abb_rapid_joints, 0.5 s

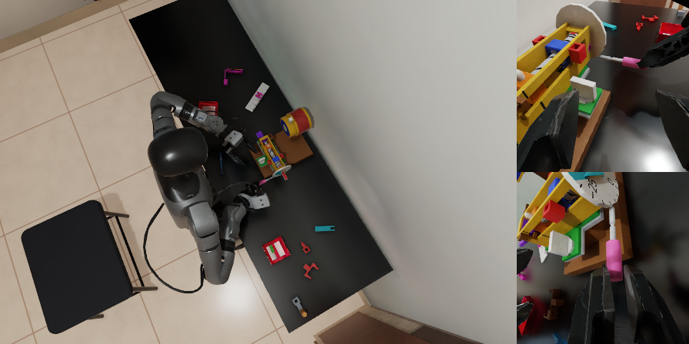R joints 5 -46 42 -43 79 -5 -34, 213 -60 78, 76 44 -49, -2 -73 -68, 12. L joints -16 74 -41 -28 -47 -2 -17, 223 38 111, 37 -88 -30, -92 -39 0, 60. Camera 87 -322 1257, 12 25 -96, 90 -44 0
T_ROB_R: MoveAbsJ [5.0,-46.4,41.6,-42.7,78.9,-5.4,-33.8], vmax, fine, tool0;
T_ROB_R: g_MoveTo 11.5;
T_ROB_L: MoveAbsJ [-15.8,73.7,-40.7,-28.5,-47.2,-2.0,-16.5], vmax, fine, tool0;
T_ROB_L: g_MoveTo 59.8;

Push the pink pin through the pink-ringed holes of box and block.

T_ROB_R: MoveAbsJ [4.7,-45.6,41.6,-44.5,78.2,-5.8,-33.7], vmax, fine, tool0;
T_ROB_R: g_MoveTo 0.0;
T_ROB_L: g_MoveTo 60.1;
